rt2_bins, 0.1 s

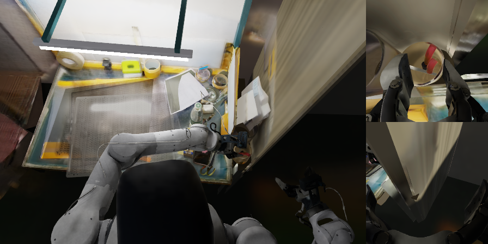R 250 -449 206, 91 35 -25, 35 -94 -2, 126. L 371 -297 76, -3 -85 -53, -99 10 -11, 42. Camera 17 -46 1160, 41 2 -91, 3 -100 0

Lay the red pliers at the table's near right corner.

0 128 128 128 128 128 128 0 128 125 126 128 128 127 171
